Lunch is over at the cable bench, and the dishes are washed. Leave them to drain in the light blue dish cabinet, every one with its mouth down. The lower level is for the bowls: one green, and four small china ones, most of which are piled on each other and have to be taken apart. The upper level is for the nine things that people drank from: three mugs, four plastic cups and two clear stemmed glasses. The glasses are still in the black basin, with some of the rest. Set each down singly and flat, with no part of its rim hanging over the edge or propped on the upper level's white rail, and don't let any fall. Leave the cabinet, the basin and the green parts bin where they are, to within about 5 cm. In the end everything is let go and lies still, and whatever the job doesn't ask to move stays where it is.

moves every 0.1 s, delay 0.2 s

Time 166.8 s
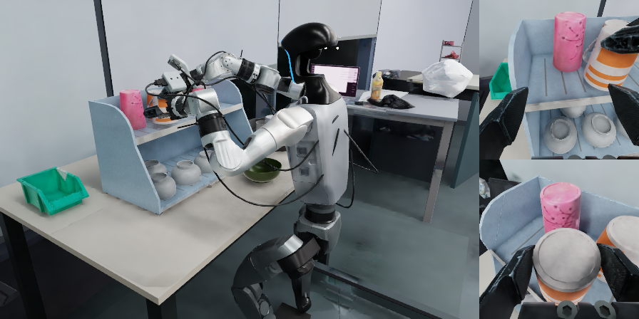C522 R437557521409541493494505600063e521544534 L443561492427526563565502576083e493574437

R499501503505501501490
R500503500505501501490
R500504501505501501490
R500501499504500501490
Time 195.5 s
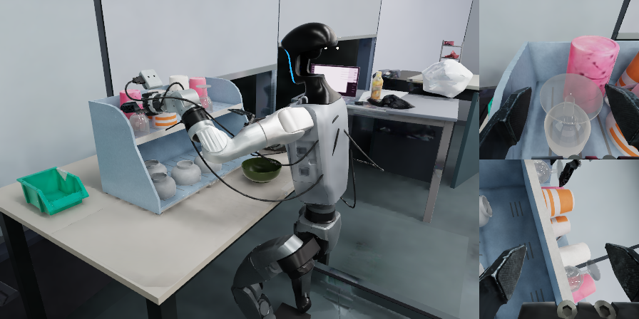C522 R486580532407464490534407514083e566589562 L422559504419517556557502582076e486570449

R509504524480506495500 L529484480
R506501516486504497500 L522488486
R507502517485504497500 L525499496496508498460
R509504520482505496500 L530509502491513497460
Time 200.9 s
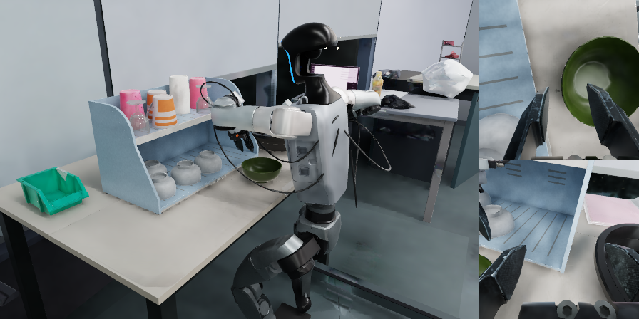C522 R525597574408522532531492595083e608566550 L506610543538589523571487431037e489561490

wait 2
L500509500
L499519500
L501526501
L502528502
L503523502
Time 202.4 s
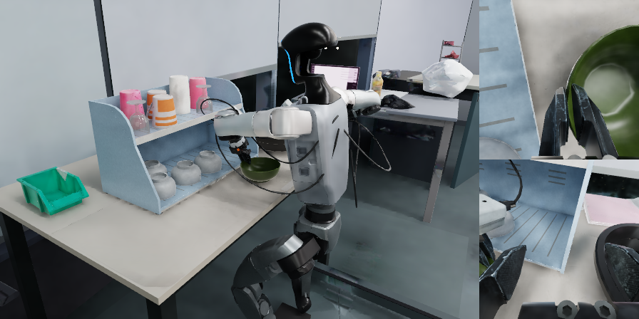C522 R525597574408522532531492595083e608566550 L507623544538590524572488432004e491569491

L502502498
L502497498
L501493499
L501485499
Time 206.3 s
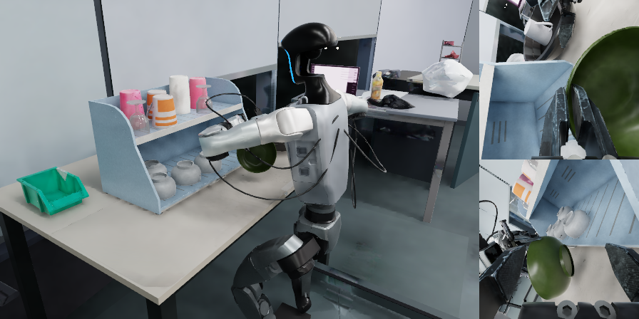C522 R524598564405502468486587547083e600574557 L510596546532539586531582452004e484573460

R495500494491498500500 L507492495522508508497
R498500498 L507491495522508508497
L508493493522508507497
Re499510496 L508495492521508507497
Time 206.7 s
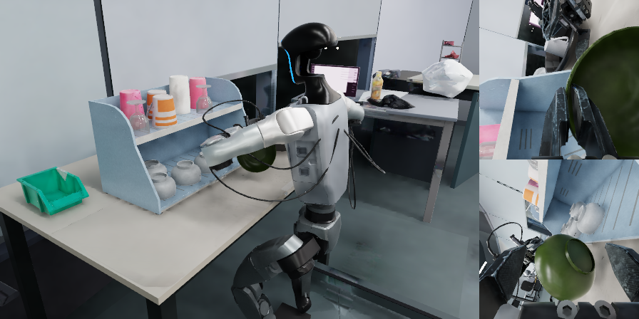C522 R523599562406497465484593534083e598579556 L512593545537519591519594473004e486578457

Re498513495 L508496492521509507497
R499498501 L508497492521509507497
R499498502 L509498491520509506497
L508498490520508506497
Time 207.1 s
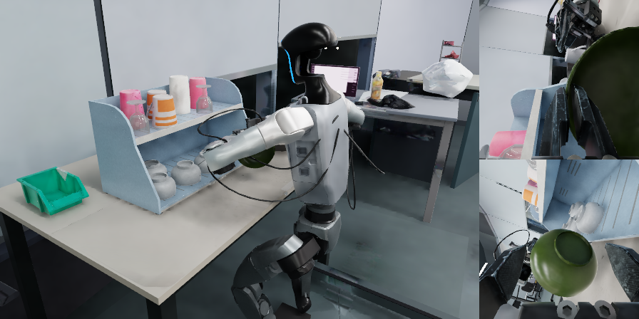C522 R523599561406496465484593533083e598581555 L513591544543501590509599494004e487580456

L508497490520508506497
Re498512495 L507497490521508506497
Re498511495 L505499493513506503497
L504501495506503501497
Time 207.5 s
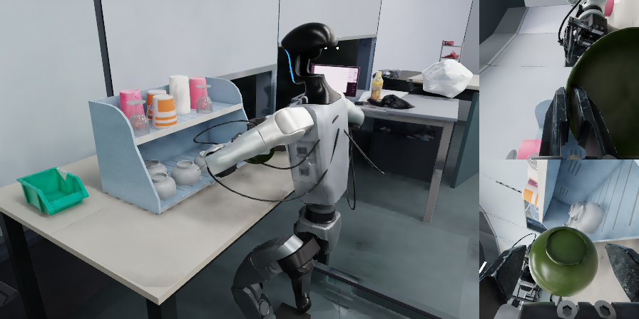C522 R522598562406496465484593534083e598582555 L515589541551484584500598519004e487582457

L503501497
L503500498
L503500498
L503500499
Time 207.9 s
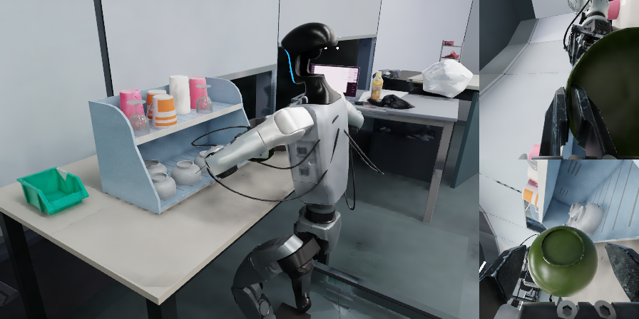C522 R522598562406496465484593534083e597584554 L515589540555479581498596527004e488583458

L503500499
L502500499
hold
hold
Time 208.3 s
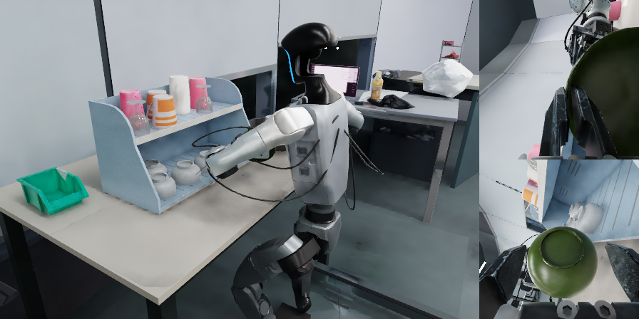C522 R523598562406497465484593534083e597584554 L516589540555478580499596527004e488584458

hold
R497500495
R494501491501500501500
R491500486501501502500
R491500485
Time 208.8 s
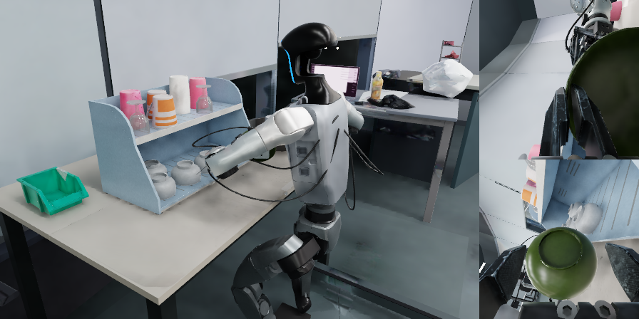C522 R522599561406497466484593534083e597585554 L516589540555478580499596527004e488584458

R490501484501501502500
R489500485502501502500e496517487
R488501486e494518488
R489501487
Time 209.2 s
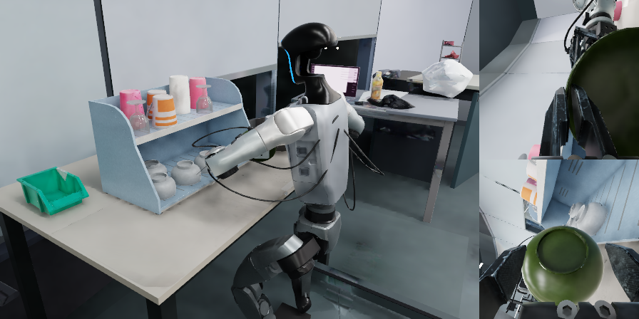C522 R519599557405495468483592536083e597588551 L516589540555478580499596527004e488584458

R491501489
R495501491
R495501491
R494500491
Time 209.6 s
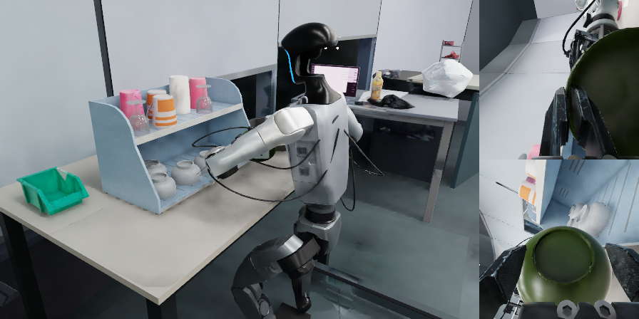C522 R515600554405496469483591538083e595593548 L516589540555478580499596527004e488584458

R493500490
R494500490
R494500491e495508494
R496500492500499501469e496507495
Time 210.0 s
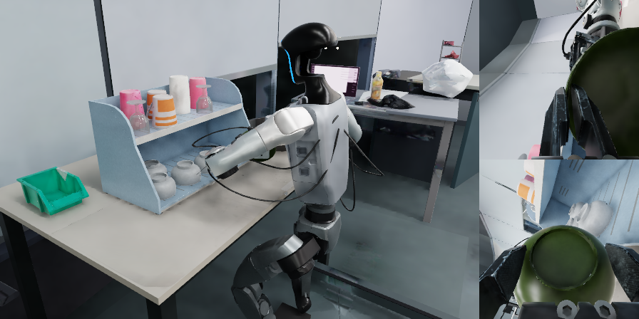C522 R513600552405496469484591538083e595594547 L516589540555478580499596527004e488584458

R499500494500499501469
R500500494500498500482
R500500494500498500483
R500500494500498500483
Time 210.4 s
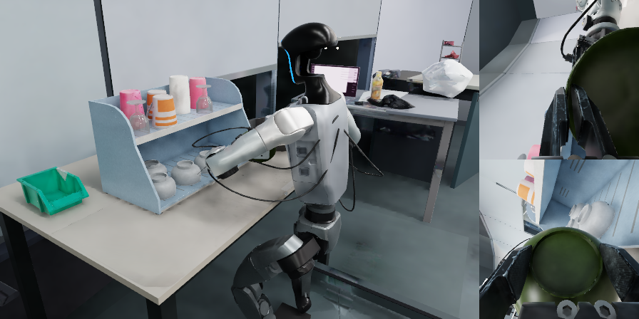C522 R512600551405495470483591538070e594595546 L516589540555478580499596527004e488584458

R500500494500498500483
R500500494
R500501495
R500501495
R500500496
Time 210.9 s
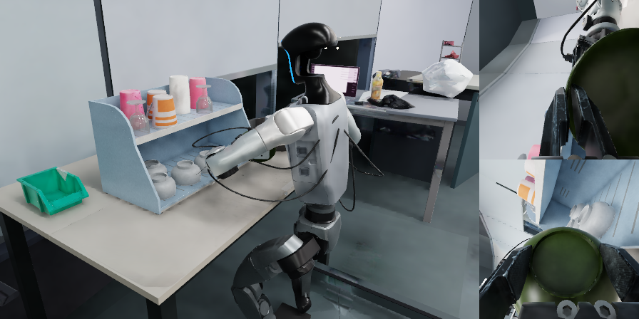C522 R512600551405495470483591538070e594595546 L516589539555478580499596527004e488584458

R500500496
R500500497
R500500497
R500500497
R500500497
R500500497
R500500497
R500500498
R500500498
R500500498
R500500498
R500500498
R500500498
R500500498
R500500498
R500500498
R500500498 L500500501500500500533
R500500498 L500500501500500500533
R500498505 L499500500499500500523
R499497508501503501490 L498501499499499500505
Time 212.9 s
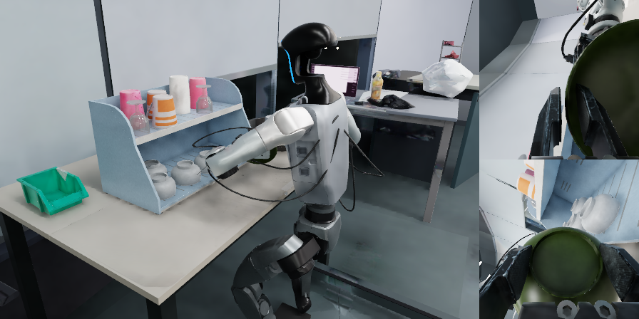C522 R513601548406496466483591536070e594595546 L517589540556477580500596527023e488584458

R500498506
R500499505
R500499504
L497504493
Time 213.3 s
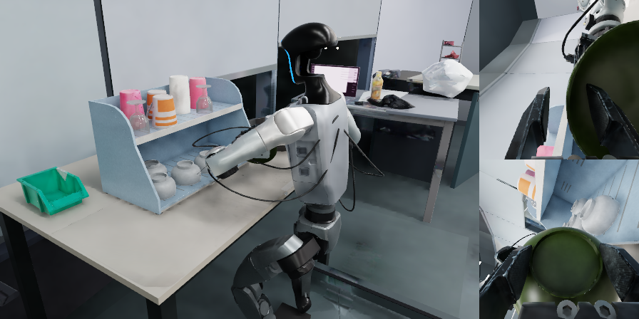C522 R512600549406495467482591538070e594595546 L516589540555478580500596527036e488584458

L495505486
L493507477
L494509472
L494510471
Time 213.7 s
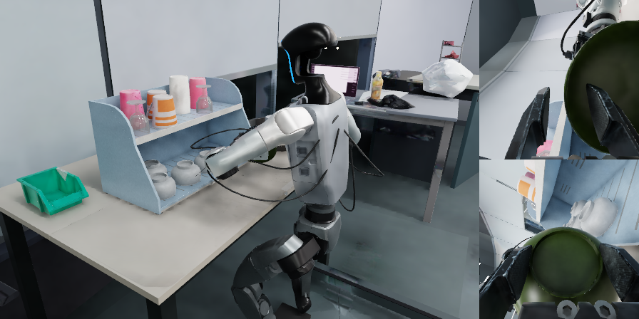C522 R512600550405495468483591537070e594595546 L514590536554478582500596526036e488583455

L495510471
R496499504506503497490 L498507481
R492497508512506494490 L501505491
R489493509516508493490e496502501 L503503497
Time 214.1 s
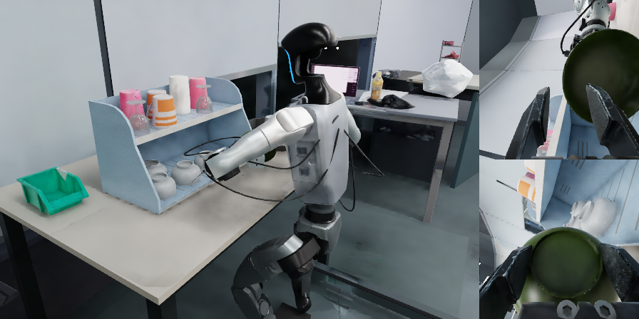C522 R512600551405497469485591539070e594595546 L511593526554477581499596527036e489581449

R488492510517509493490e495503501 L502503498
R488495510518509492490 L502504498
R489498510518509491490 L502504498
R489499511519509491490 L501503499
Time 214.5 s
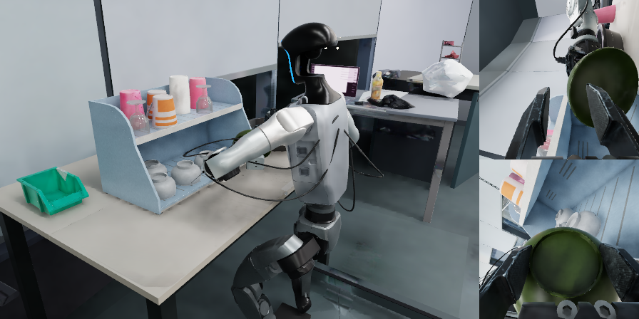C522 R508599554403509478496583555070e592595547 L511592526554477581500596528036e489581448

R489500512519510491490 L501502499
R488502512519510491490
R488505510518510490490
R488507511518510490490
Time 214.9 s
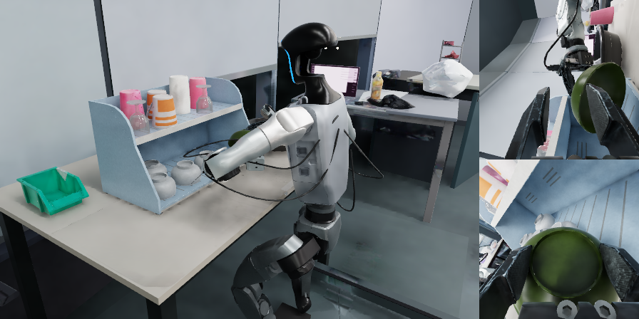C522 R504599559403524495513567573070e589596549 L511593526555478581499596527036e489581448

R488509511518510490490
R488511512519510490490
R487512512518510490490
R484512513518510490490
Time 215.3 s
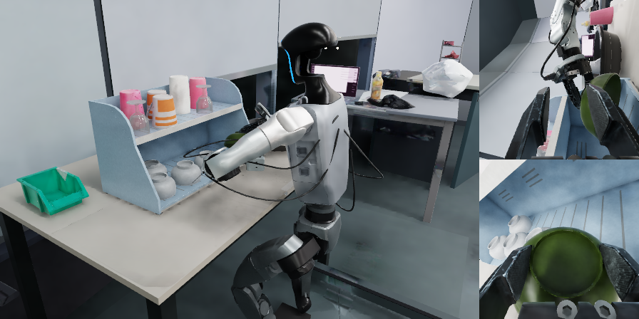C522 R500601562406534510527551582070e585596551 L511593526555478581499596527036e489581448

R482513514518510490490
R481517517518510489490
R481517517516510489490
R486514512512507491490
